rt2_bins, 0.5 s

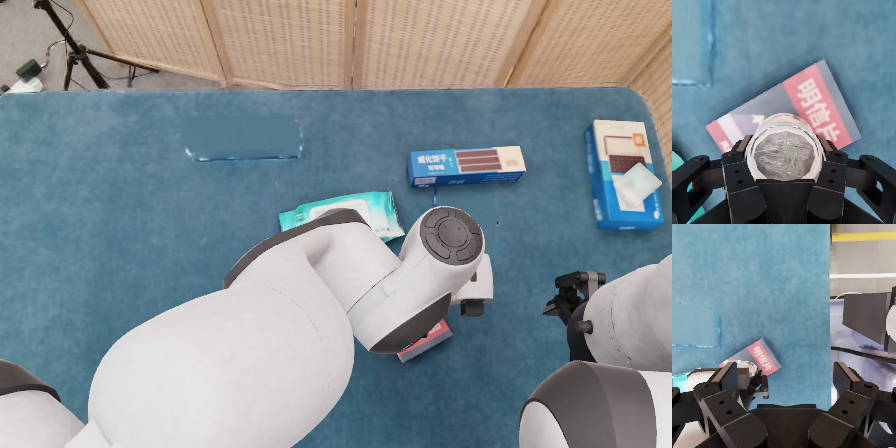R 331 -251 316, 2 0 -100, -100 1 -2, 85. L 435 -123 63, 0 0 -100, -100 -3 0, 53. Camera 248 -10 880, 37 2 -93, 5 -100 0

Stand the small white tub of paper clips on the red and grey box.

0 128 128 128 128 128 128 0 128 128 115 128 128 128 213
